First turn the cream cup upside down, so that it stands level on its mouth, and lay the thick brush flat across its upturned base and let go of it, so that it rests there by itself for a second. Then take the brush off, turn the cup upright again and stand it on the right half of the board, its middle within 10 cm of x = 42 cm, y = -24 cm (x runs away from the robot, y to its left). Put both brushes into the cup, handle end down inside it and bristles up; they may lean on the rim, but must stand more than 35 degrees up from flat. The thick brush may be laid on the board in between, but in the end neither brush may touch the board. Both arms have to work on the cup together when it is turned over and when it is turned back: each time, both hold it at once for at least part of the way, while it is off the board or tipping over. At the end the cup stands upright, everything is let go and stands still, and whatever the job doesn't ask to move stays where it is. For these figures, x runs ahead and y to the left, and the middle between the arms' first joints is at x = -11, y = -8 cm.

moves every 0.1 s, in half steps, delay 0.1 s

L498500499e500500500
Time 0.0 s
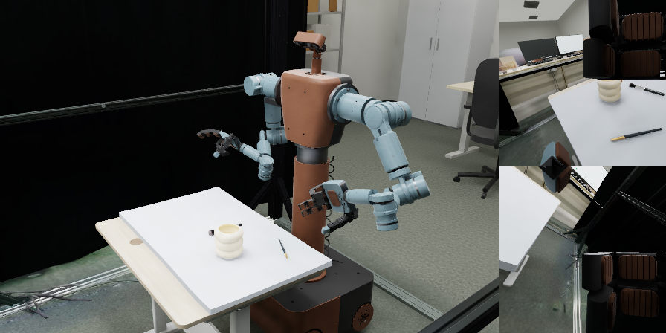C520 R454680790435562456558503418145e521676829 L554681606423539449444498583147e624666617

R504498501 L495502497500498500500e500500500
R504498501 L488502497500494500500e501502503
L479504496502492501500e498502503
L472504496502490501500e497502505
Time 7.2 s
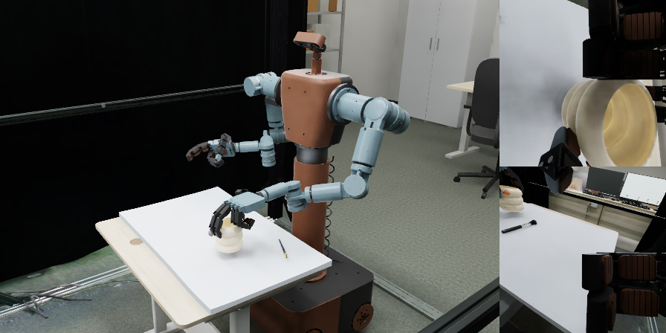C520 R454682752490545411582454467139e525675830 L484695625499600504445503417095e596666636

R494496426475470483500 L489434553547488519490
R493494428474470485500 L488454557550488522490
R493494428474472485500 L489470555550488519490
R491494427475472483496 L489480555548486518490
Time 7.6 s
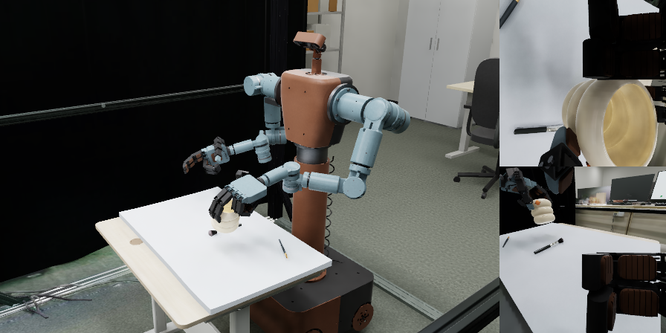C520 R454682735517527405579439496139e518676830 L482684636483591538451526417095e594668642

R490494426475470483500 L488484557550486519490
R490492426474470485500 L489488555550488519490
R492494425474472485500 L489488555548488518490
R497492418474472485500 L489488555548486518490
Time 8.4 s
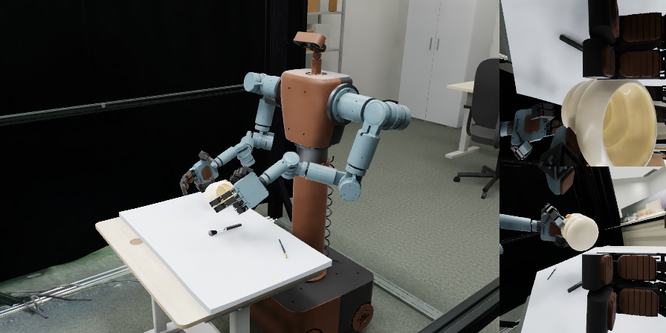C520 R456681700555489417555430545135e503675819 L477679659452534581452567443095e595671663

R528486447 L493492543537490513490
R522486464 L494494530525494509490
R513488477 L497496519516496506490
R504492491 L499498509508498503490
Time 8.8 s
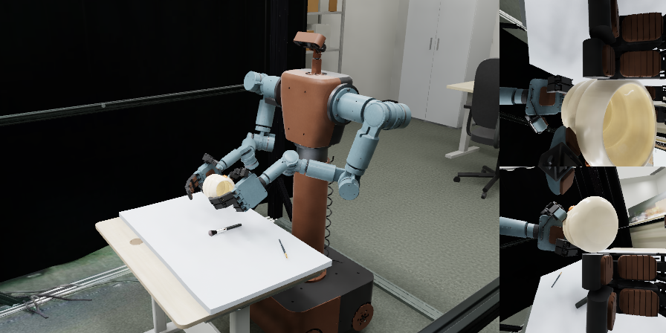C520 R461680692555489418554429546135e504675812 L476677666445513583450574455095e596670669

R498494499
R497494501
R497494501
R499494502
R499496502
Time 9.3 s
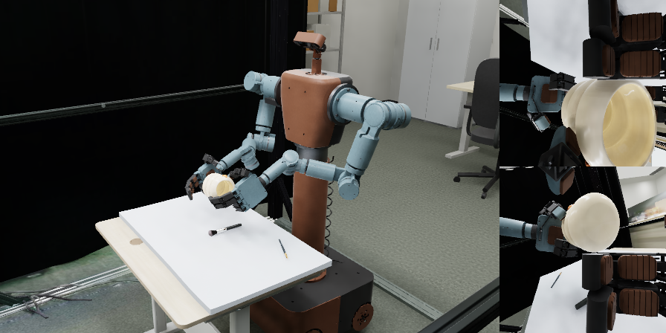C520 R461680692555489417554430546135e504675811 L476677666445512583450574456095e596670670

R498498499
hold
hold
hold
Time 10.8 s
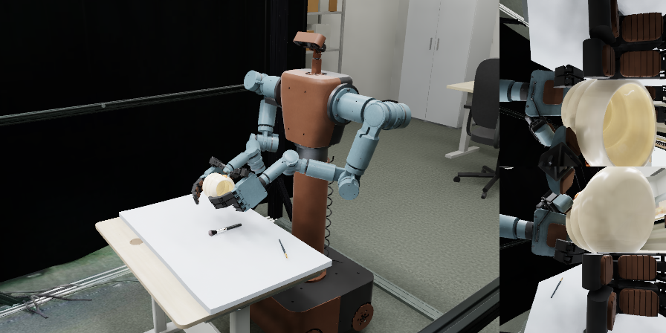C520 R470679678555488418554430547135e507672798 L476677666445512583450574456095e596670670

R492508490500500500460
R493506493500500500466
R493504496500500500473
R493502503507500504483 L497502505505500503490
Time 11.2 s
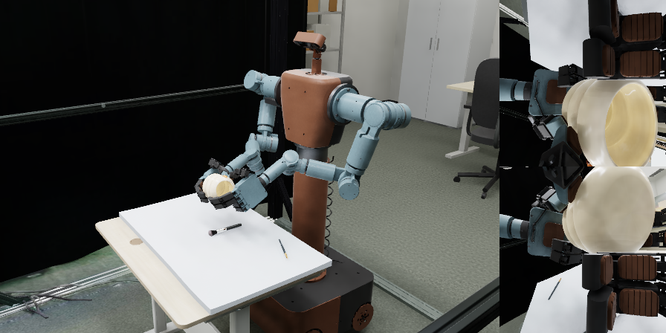C520 R468680676555487417554430547093e507671797 L476678666445512583450574455094e596670670

R493498510513500509484 L493504510512500508490
R490494515517500511484 L490506515518500512484
R485494519520500513490e483498503 L488508518522500514484
R489492517518500512490e483498501 L489508517518500512484
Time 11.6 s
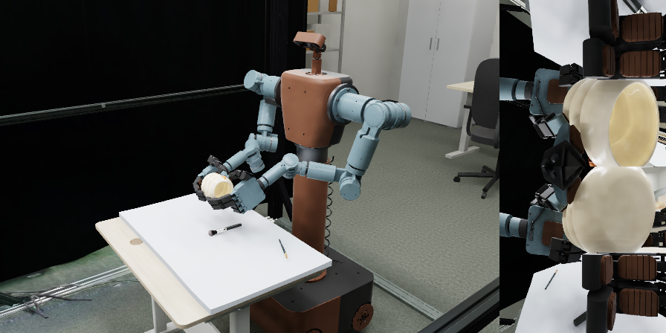C520 R466679679556503417560429538092e506671797 L474678669444496583443575465092e597671671

R491494513517500511490 L493506514515502510490
R496496507508502506490 L501502510508502506540
L507496504502500501540
L507494504500500500533e507498522
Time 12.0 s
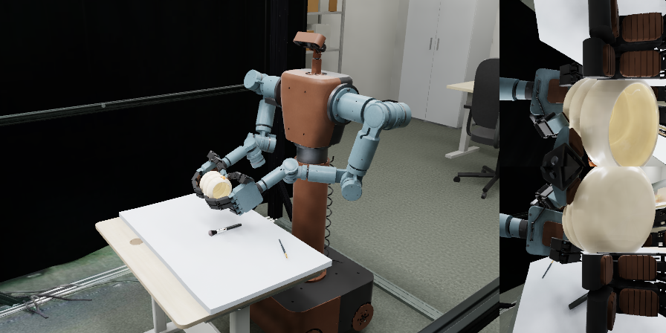C520 R465679681555512417564430532092e504671797 L473678671445488582439574470115e598671672

L508494506500500500513e507498522
L513498492501498498506
L516502479
L532508452
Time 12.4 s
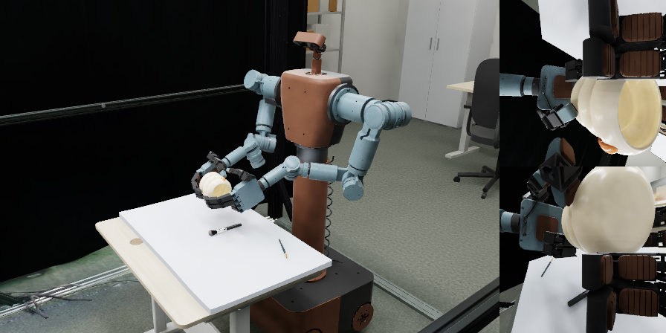C520 R465679681555513417564429531091e504671797 L476676670445487583439574471127e601672672

L548512429
L547516430482506498500
L540520440463514494500
R501502503502498504490 L521518468455516492500
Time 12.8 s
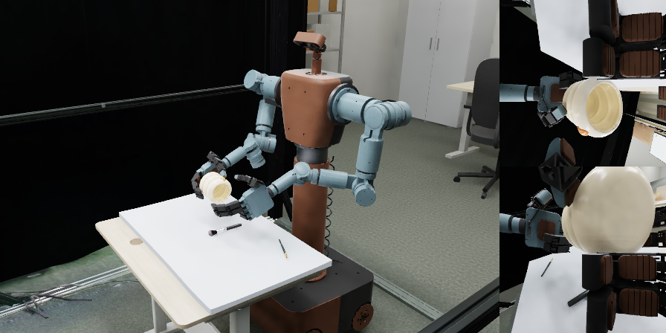C520 R465679681555513417564429531091e504671797 L485680656449500586439571464127e608675662

R501504506507496507490 L505514496451518491500
R507506512515494517490 L496510509448518492500
R511508517520490523490 L493510510448518492500
R513512521528488531490 L492512512451518491500
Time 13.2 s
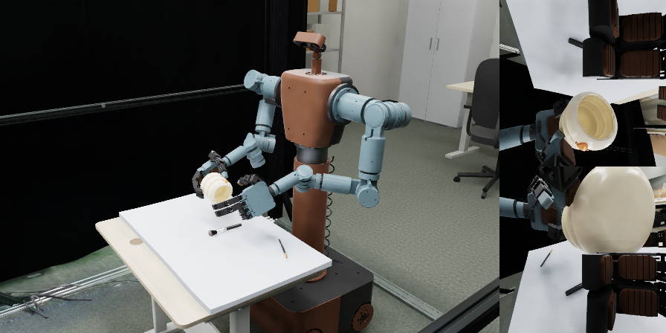C520 R467681683557528423570434528091e503671798 L485682657462536585437558448127e608675653

R513512523529486536490 L492510512451518491500
R515512524530486537490 L492510512450520493500
R514514526533486537490 L492510512450520493500
R517514526532486536490 L492510512448518492500
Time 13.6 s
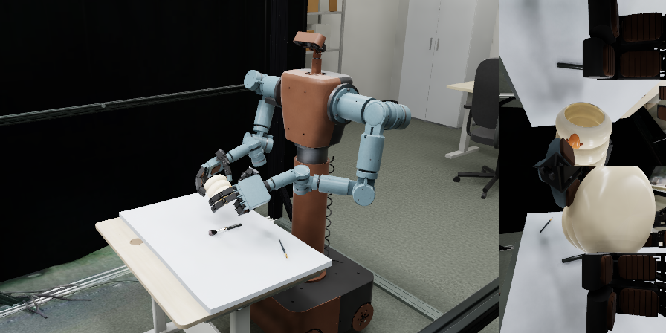C520 R470684689552561440584450522091e500671801 L483685660477568570432540438127e605673647

R515512524530486537490 L494508513450518493500
R515514524532484538490 L494510513451518491496
R516514523532486536490 L492510512449518490500
R517514526532486536490 L491512513450518493500
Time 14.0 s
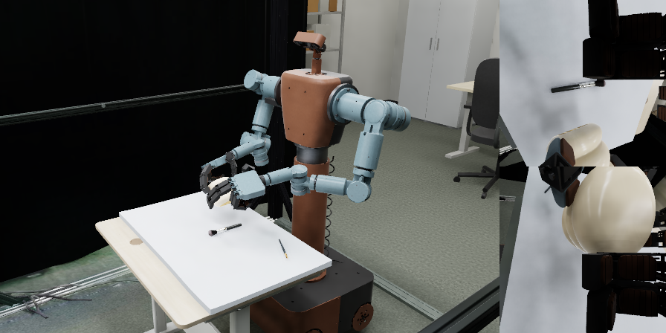C520 R473687694536586464593470521091e498671803 L482688662490591540426520436126e600670644

R517514526530484537490 L490514515450518493500
R516514523530486537490 L487536520451518491500
R516514523532486536490 L485554526452518492500
R516530520528486533490 L485574526470510494500
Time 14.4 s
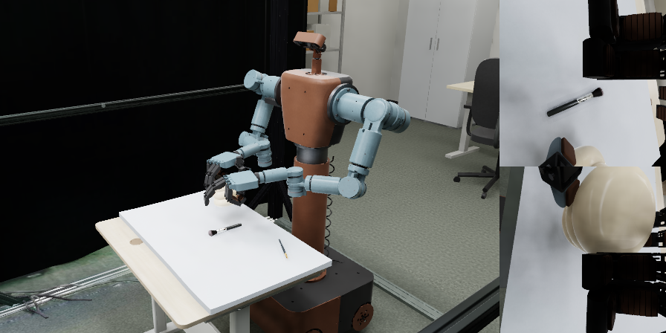C520 R477690699513599489596491528091e497671804 L480695667499600505418502443125e595668644

R512546518524488528490 L483584525489504498500
R506564513513494516490 L487564516
R502574504 L493540507
R498558503 L498516503
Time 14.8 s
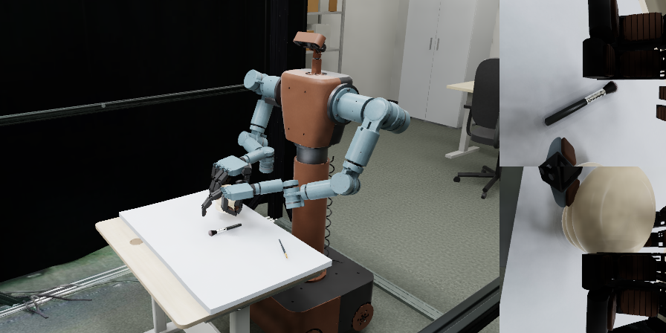C520 R478703701501600499595499532091e497671805 L477708671500600501417500445125e591667647

R496534502 L500504500
R502516504502500501540
R507506507502500501540
R510502507502500501534
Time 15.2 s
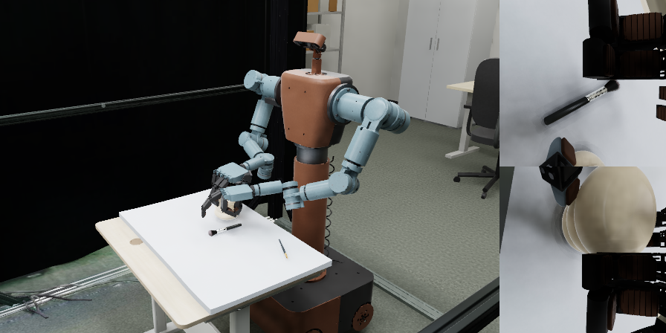C520 R479707702500600500595500532115e498672805 L477709671500600500417500445125e590667648

R510500507500500500515
R507500504501500498507
hold
hold
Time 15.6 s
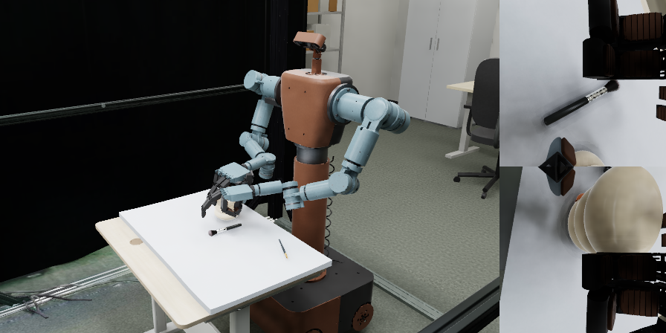C520 R480707703500600500595500533129e498672806 L477709671500600500417500445125e590667648

hold
hold
R500488500 L499516502
R500474500 L499530504
R504440501 L499534504
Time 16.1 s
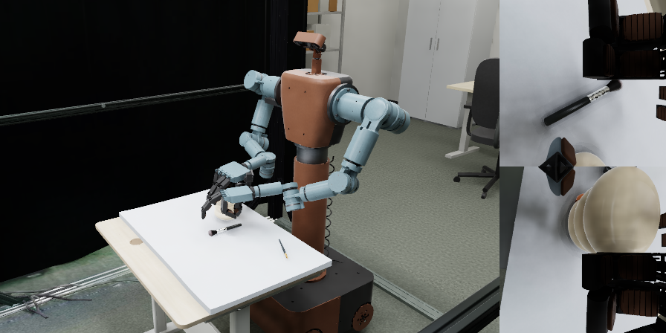C520 R480704703500600501595500533129e498672806 L477712671500600501417500444125e589666648

R504412501 L499534502
R484410528496488499485 L500528500
R461416555494476501485 L501520498
R433448585498466503471 L503512495
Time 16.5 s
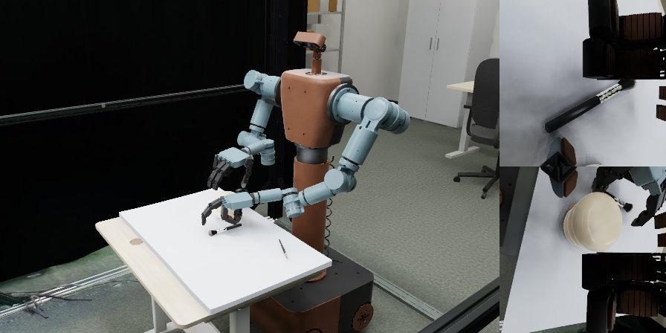C520 R477686709499600499591501541112e491669816 L477718671500600500417500444125e588665649

R426474597495460504477 L506506492
R422488599498464506478 L516502472
R426490590502468508485 L529502457
R447494561501480506489 L528502454
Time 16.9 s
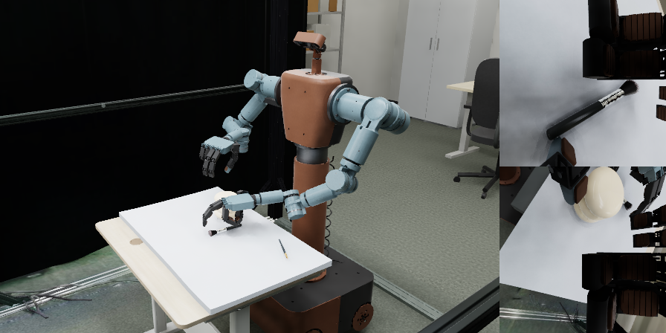C520 R464681727500600495575504566069e475659843 L480718667499600500417499444125e590666645

R463498540503490507495 L522500457
R486498517501494503500 L516500458
R493500507 L514502457
L510500456
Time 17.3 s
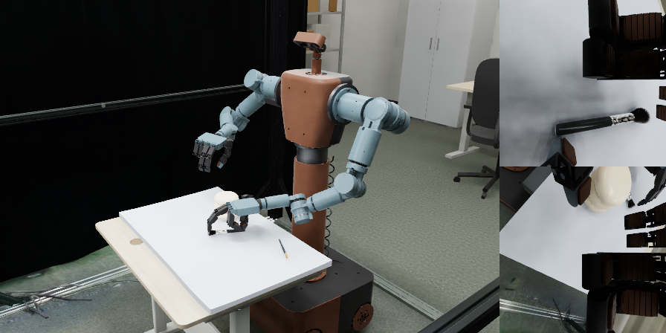C520 R460680732497600495572505569066e472651853 L484718658499600500417500444125e595666638

L506500456
L501500455
L501498455
L502492472
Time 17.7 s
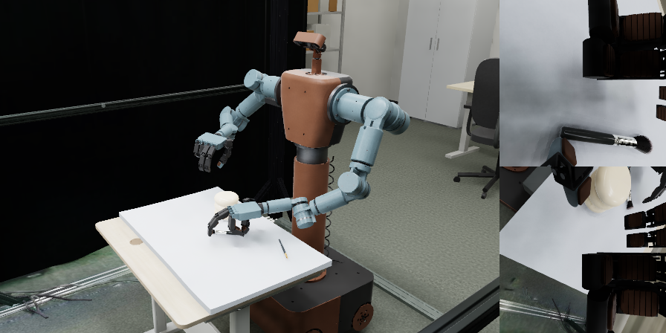C520 R460680732497600495572505569066e472651854 L485718649500600501417500444125e596664632

L501486491
L499480502
L499478502
L502470504500492500488
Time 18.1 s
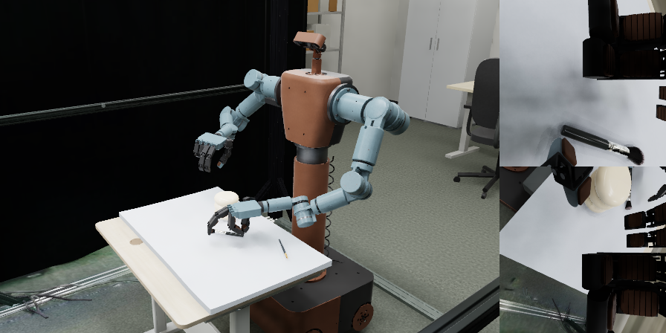C520 R460680732497600495572505569066e472651854 L485714648499600500417499445125e598665632

L506464509500482500488
L512486522501470503475
L513510528499460504477
L513516531499464502480
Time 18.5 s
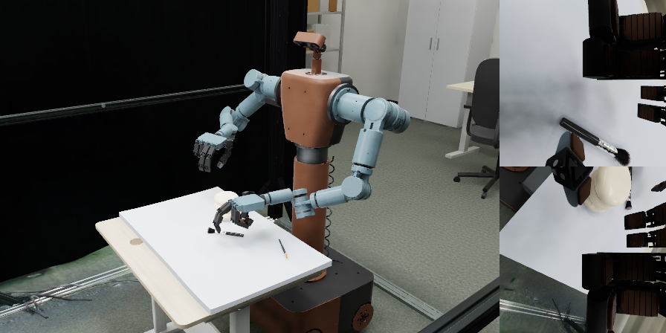C520 R460680732497600495572505569066e472651854 L487711650499600497431497428083e598668641

L511514527497470501486
L507510519499478502490
L504506512500488500500
L502502504
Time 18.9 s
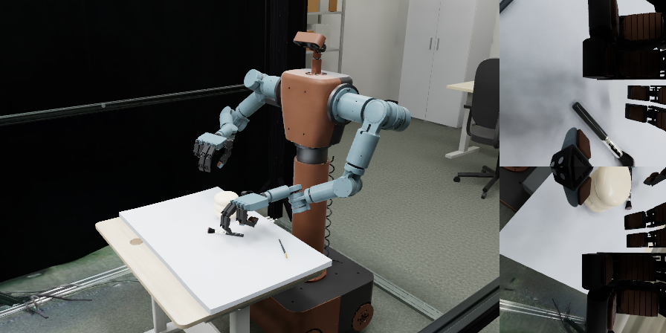C520 R460680732497600495572505569066e472651854 L488713654498600496444496418066e595670655

hold
hold
hold
L494510501500504500491
L489518502500510500491
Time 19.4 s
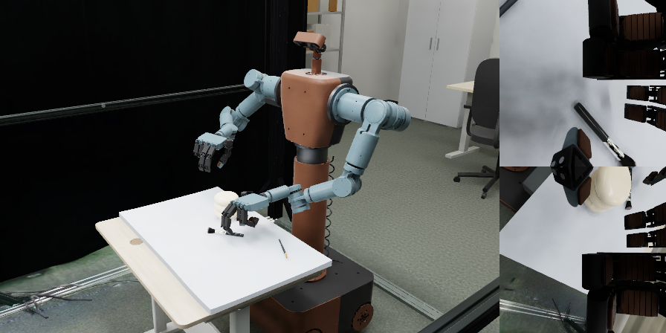C520 R460680732497600495572505569066e472651854 L488714654499600496443496418058e594670655

L490526501500512500487
L492534497498510499489
L497534498498504499488
L498528499497500501492
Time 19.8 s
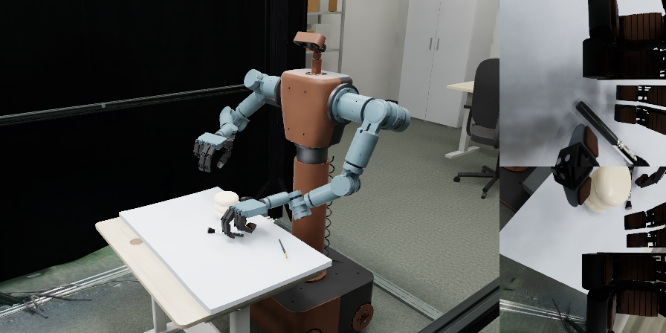C520 R460680732497600495572505569066e472651854 L487721653499600496438496422037e592669654

L499520502500500500489
L500516500500500500493
L500512500
L500508500
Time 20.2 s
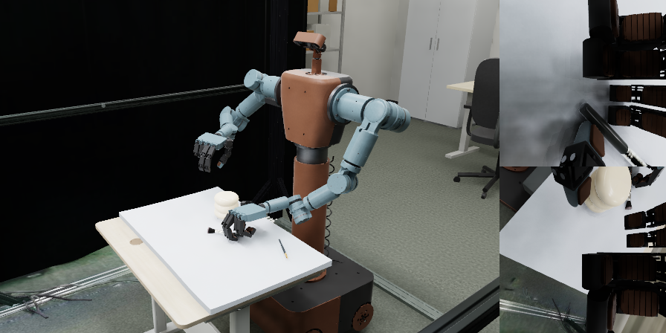C520 R460680732497600495572505569066e472651854 L486723653497600495439494421023e590668656

L502504501500500500484
L502502501500500500484
hold
hold
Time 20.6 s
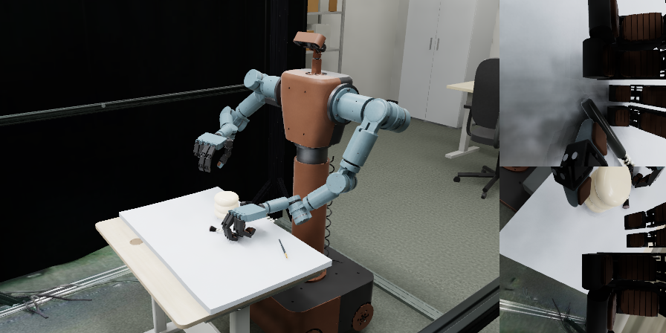C520 R460680732497600495572505569066e472651854 L486723653497600494439494421018e590668656

L500490500
L500476500
L499444504
L499420509500502500500
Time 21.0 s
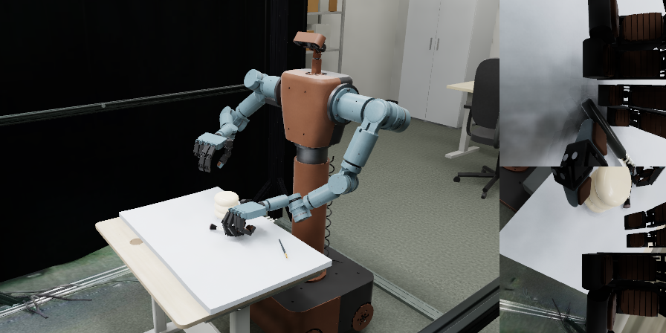C520 R460680732497600495572505569066e472651854 L486718654498600494438494422008e592669655

L499400516
L498384521503502502500
L495398554505508503500
L492418584503512502500
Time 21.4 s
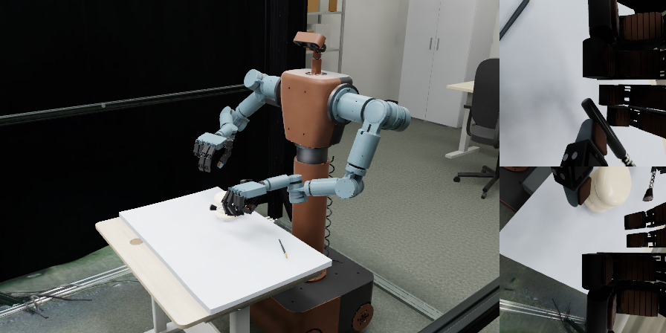C520 R460680732497600495572505569066e472651854 L486697659498600494436494423008e595670655

L489456606502514501500
L487484621503516502500
L490500609502514501500
L492502595502512501500
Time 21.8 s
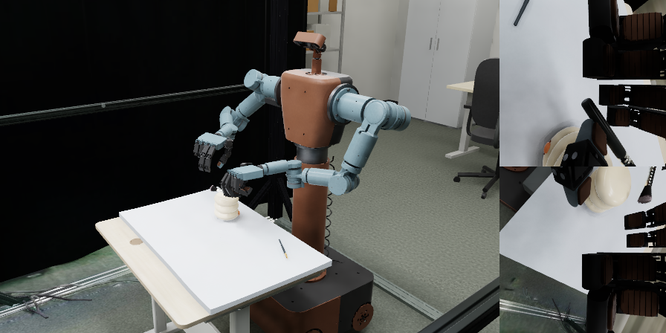C520 R460680732497600495572505569066e472651854 L484691683497600496428495431008e593669664

L494502566500508500500
L497500541500506500500
L498500518
hold
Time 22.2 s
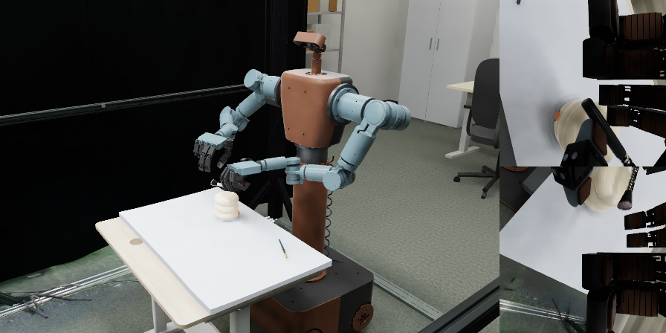C520 R460680732497600495572505569066e472651854 L483691692496600496425495434008e591667669

hold
hold
L501508498
L501516498
L504528498
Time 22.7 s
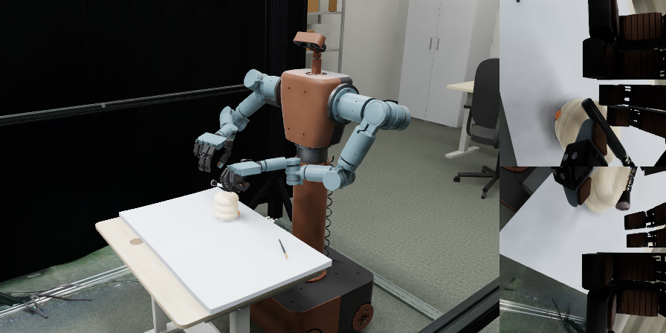C520 R460680732497600495572505569066e472651854 L483693692496600497425495434008e591667669

L505536496
L503530495
L501520498
L500508500498500499520
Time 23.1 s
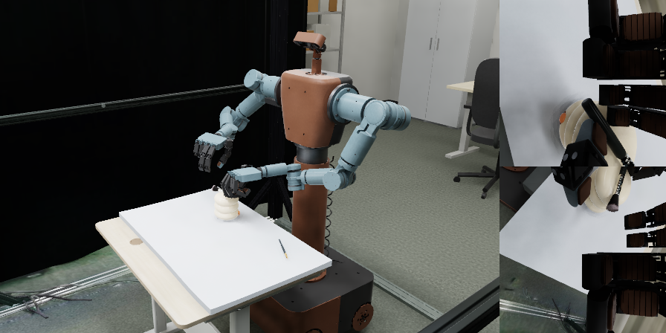C520 R460680732497600495572505569066e472651854 L483699692496600497425495434008e591668668

L500500500498500499520
L500494500500500500520
L500490500500500500514
L500494500500500500507
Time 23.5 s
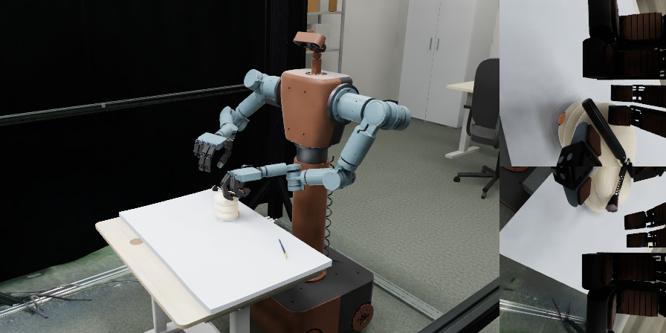C520 R460680732497600495572505569066e472651854 L483698692496600495425494434034e591668669

hold
hold
hold
L500486500500500500508
L500472500500500500508
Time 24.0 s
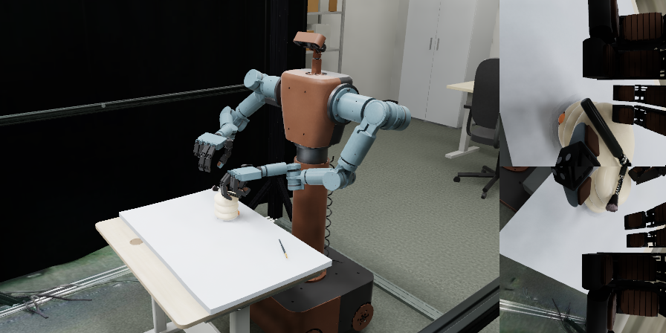C520 R460680732497600495572505569066e472651854 L484696692497600495425494434038e592668669

L515456481501492503515
L531444461498486503512
L556464434495476504506
L572484414493468507500
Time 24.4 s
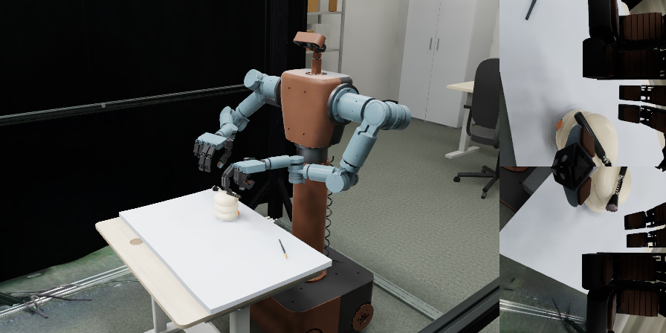C520 R460680732497600495572505569066e472651854 L490687683495600493433491427051e596670667

L581496405489466505500
L581494405489466505500
R505502489 L579494404489466505500
R511504481 L580494402489466505500
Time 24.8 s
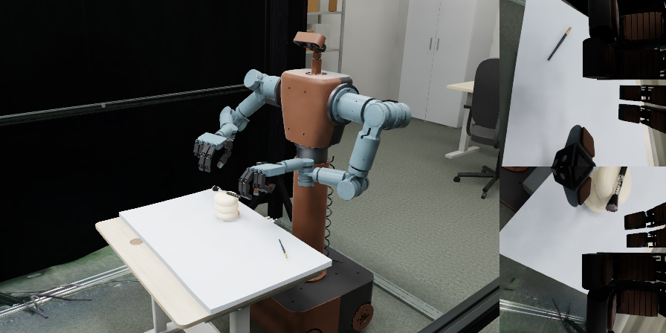C520 R460680731496600496572506569066e472653851 L507686663494598484454483413051e606674664

R525506459 L580498402491466506500
R533508440 L580502402489466505500
R547508419 L578518405489466505500
R555510407 L576534409489466505500
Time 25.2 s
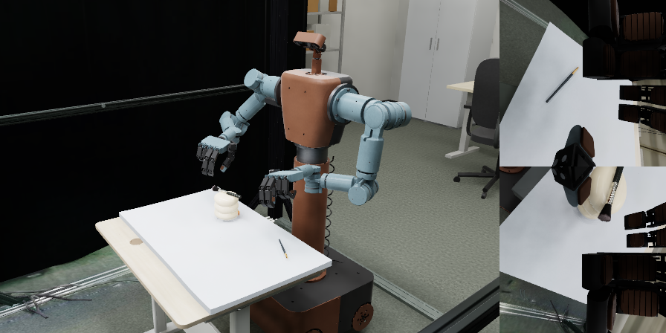C520 R466683720496600496572506569066e473658840 L524686642494597475479475406051e613675659

R552512415 L550562440492478502500
R543516428 L524582471497490501500e502500497
R523520462 L512566489
R508522488 L502540497
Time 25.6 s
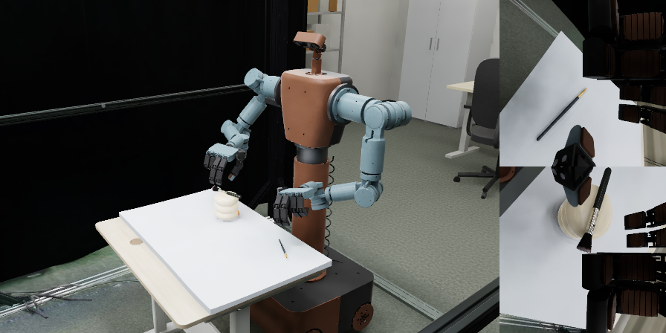C520 R475686705498600495572505570066e475663826 L531701633496596472490472405051e616676658

R498516499 L500518500
R500504500
hold
hold
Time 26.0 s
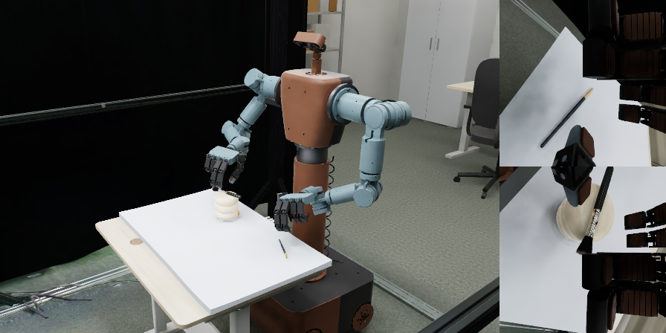C520 R474688706497600495572505569066e475664825 L531703633497596472490471405051e615676659

R492510494500502500491 L504512501
R483520489500502500491 L511524502
R483528489502500501487 L521548504
R485534490502500501489 L529566507
R492532494500500500487 L520556506
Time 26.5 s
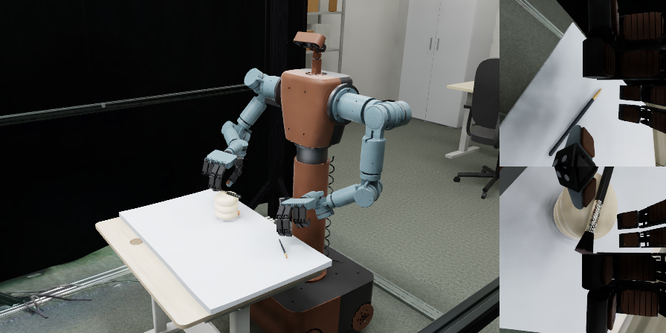C520 R471694703498600496573505568042e476664824 L535712634496596472490472405051e615676660

R497530498501500503491 L508538503
R500524500501500503489 L502524501
R500518500500500500493 L498520499
R499510502 L494512498
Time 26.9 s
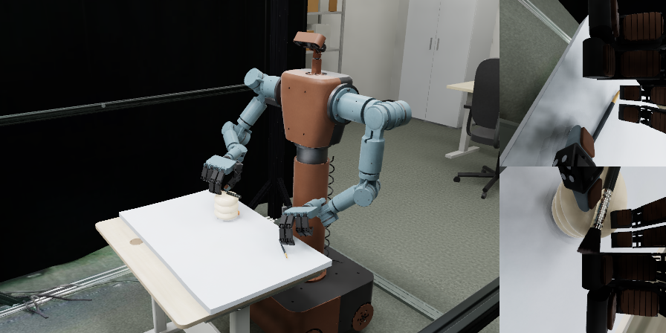C520 R470698703497600495573506568024e476664823 L536719634496596472490472405051e614676663

R499506502 L489506498
R500504500500500500485 L475502498
R500504500500500500485 L463500497
R502504501 L463498494
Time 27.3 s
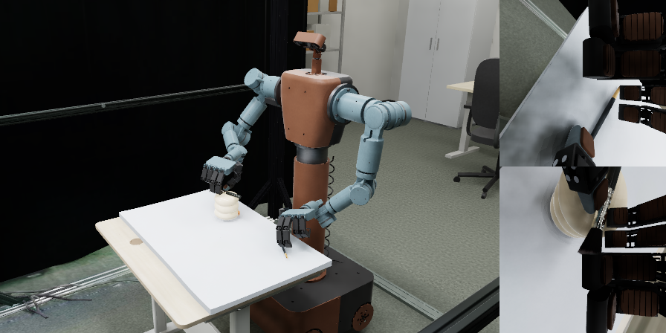C520 R470698703497600494573506568013e476664822 L531719633497596471490471405051e610675664

L468498493
R500488500 L472498491
R500476500 L475500488
R488468525501508498500 L477500484
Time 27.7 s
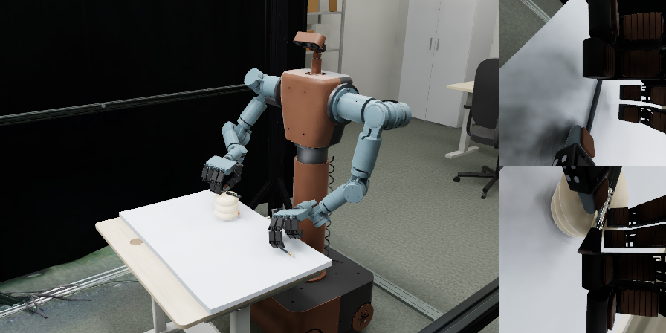C520 R470697703496600496573506569013e476664825 L525719631497596471490471405051e604673665

R473464552500516500500 L478498483
R458482580498524499500 L488492489
R446502599499530497500 L495484497
R442514605501530498500 L500476500
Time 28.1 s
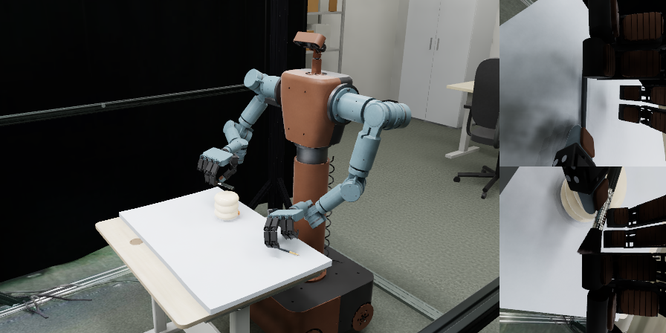C520 R461693719496600496583505555012e478664834 L522717629496596471490471405051e602673664

R443518604500530500500 L500468500
R452544590502526501500 L500466500
R463568574503520499500 L499464502
R477588542502510501500 L500480500
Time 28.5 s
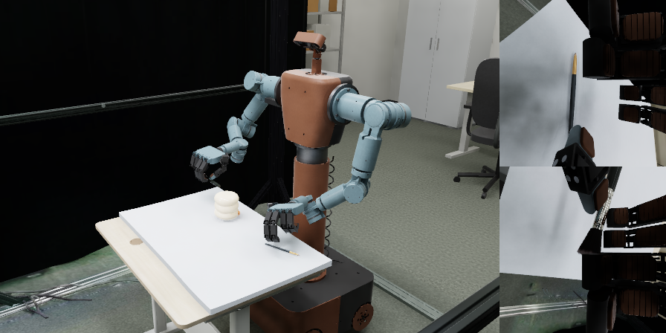C520 R451701737496600496592505539012e482663845 L522710629496596471490471405051e605674662

R492598516 L500496500
R498592506
R499582502
R500556500
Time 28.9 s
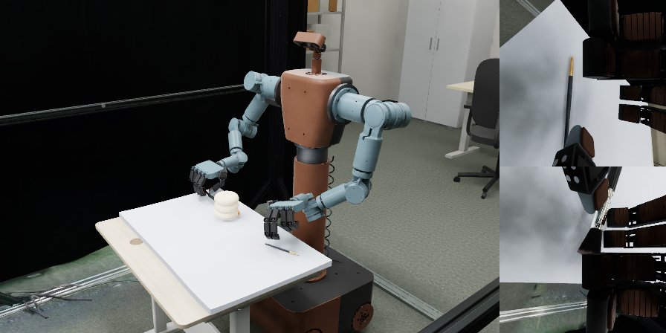C520 R450721740496600497593505537013e484665843 L522709629496596471490471405051e606674661

R500532500
R498512499502502501518
R500502500503502499518
R502496501501500498520
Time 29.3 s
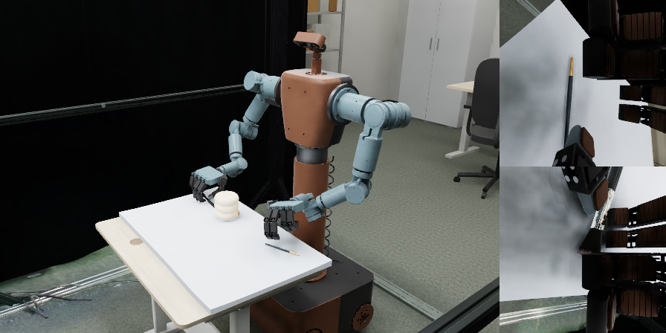C520 R449723739495600497593506537021e484666840 L522709629496596471490471405051e606674661

R502490501498500499515
R500494500500500500508
R500500500500500500506
hold
